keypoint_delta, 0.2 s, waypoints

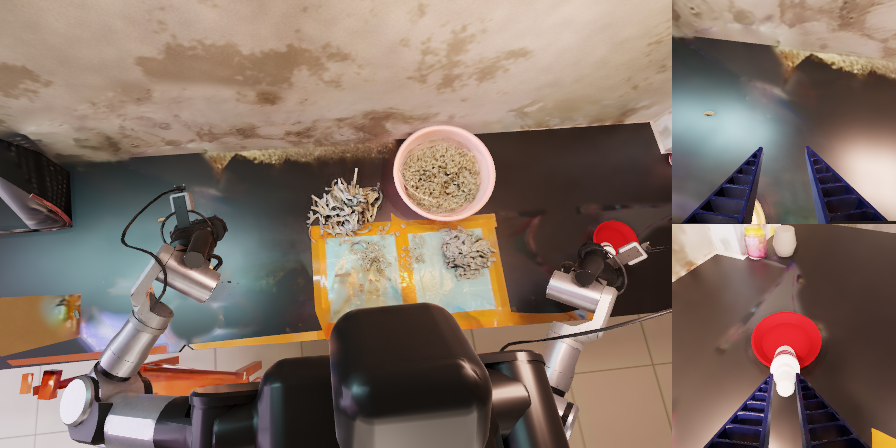R 726 1012 169, 71 55 44, 52 0 -85, 24. L -329 935 248, -16 77 62, 97 1 24, 44. Camera 1121, 0 97 24, 100 0 0

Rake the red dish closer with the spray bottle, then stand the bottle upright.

R477486488511502480486502520 L500500500496500499504500501
